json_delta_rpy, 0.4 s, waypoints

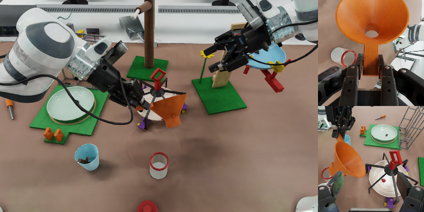R 377 -168 340, -1 82 -58, 100 1 0, 78. L 260 31 262, -20 -73 -66, -30 -59 75, 24. Camera -134 6 728, 65 -4 -76, -2 -100 3

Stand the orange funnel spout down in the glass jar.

{"right": {"position": {"x": 0.0, "y": -0.1, "z": -0.2}, "rotation": {"roll": -0.1, "pitch": 0.0, "yaw": -0.1}, "grip": 0.91}, "left": {"position": {"x": -10.5, "y": 13.5, "z": -9.1}, "rotation": {"roll": -1.0, "pitch": -15.3, "yaw": -17.7}, "grip": 0.00}}
